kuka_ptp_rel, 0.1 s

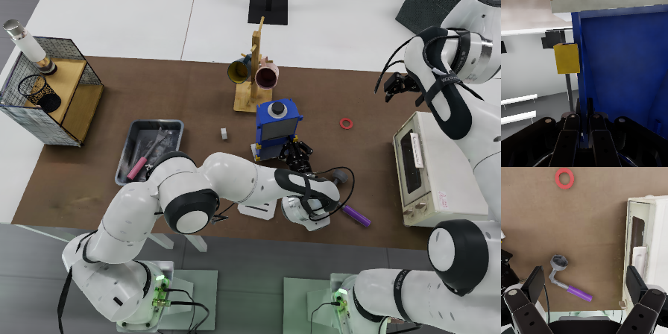R joints 0 -6 -3 -103 2 98 2, 534 -420 319, 2 4 -100, -9 -100 -4, 87. L joints -42 47 -32 -100 114 78 47, 518 -111 102, 96 29 4, -29 95 7, 7. Camera -40 12 1045, 41 1 -91, 6 -100 1

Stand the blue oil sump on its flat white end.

R: GRIP(47.6)
L: PTP_REL {A1 0.00, A2 0.00, A3 0.00, A4 0.00, A5 0.06, A6 -0.07, A7 0.00}
L: GRIP(36.6)
